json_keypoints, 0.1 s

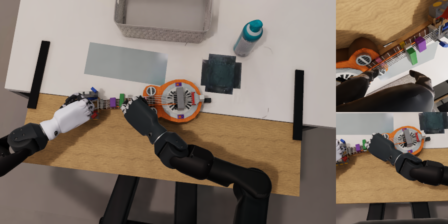R 490 93 118, 51 19 -84, 22 91 34, 55, tips -17 85 169, -16 160 178, -33 104 137, -39 104 115, -53 104 115. L 478 271 137, 60 26 -75, 20 -96 -18, 30, tips 42 106 148, 41 163 146, 50 116 106, 63 116 91, 86 113 82. Camera 297 -33 1038, 20 3 -98, 14 -99 0
{"right": {"points": [428.6, 69.6, 218.4, 481.9, 58.3, 105.1, 498.2, 126.7, 130.7], "thumb": [-16.9, 85.4, 169.4], "index": [-16.1, 159.7, 177.7], "middle": [-33.4, 104.2, 136.6], "ring": [-38.9, 104.4, 115.4], "little": [-53.4, 104.1, 114.8]}, "left": {"points": [405.5, 239.7, 227.6, 482.9, 246.6, 132.8, 473.1, 294.9, 141.6], "thumb": [41.7, 105.8, 148.3], "index": [41.4, 162.8, 145.5], "middle": [50.0, 116.5, 106.4], "ring": [62.6, 115.8, 91.1], "little": [85.6, 113.3, 82.1]}}

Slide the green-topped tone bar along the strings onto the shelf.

{"right": {"points": [426.5, 48.8, 205.8, 467.6, 41.3, 86.3, 496.5, 108.9, 119.1], "thumb": [-16.9, 86.0, 169.3]}, "left": {"points": [405.0, 237.2, 227.0, 482.2, 244.5, 132.4, 473.1, 290.7, 140.6], "thumb": [41.7, 105.5, 148.4], "index": [41.5, 163.0, 145.5], "little": [85.5, 113.3, 82.0]}}
